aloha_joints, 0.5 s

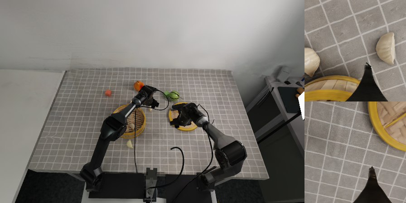R joints 27 88 -66 -2 65 14, 277 -168 134, 12 2 -99, 24 -97 1, 42. L joints -34 133 -122 7 68 -16, 454 18 78, 27 -5 -96, -34 -94 -5, 55. Camera -163 18 1023, 56 -2 -83, 0 -100 3
[-0.596, 2.320, -2.131, 0.128, 1.186, -0.282, 0.55, 0.478, 1.529, -1.146, -0.037, 1.133, 0.240, 0.43]

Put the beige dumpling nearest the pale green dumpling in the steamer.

[-0.606, 2.354, -2.183, 0.128, 1.217, -0.288, 0.54, 0.478, 1.529, -1.146, -0.037, 1.133, 0.240, 0.43]
